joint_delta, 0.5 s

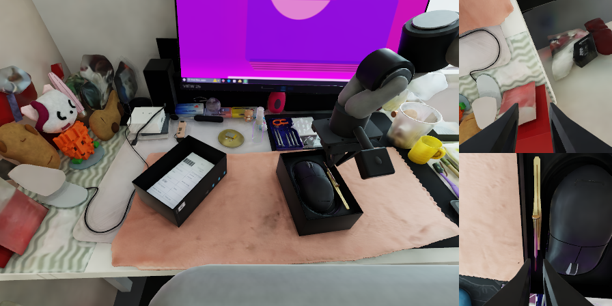R joints -76 62 -71 -114 -23 -53 -75, 379 -155 94, 0 -9 -100, -13 99 -8, 11. L joints -102 131 -82 -129 6 -30 -94, 191 371 223, 1 0 -100, -94 34 -1, 28. Torso joints 440. Base. Camera 64 59 444, 69 0 -72, 0 -100 0

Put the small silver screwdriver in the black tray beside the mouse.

R442492496452586554468499 L500500500500500500500501 B500500500
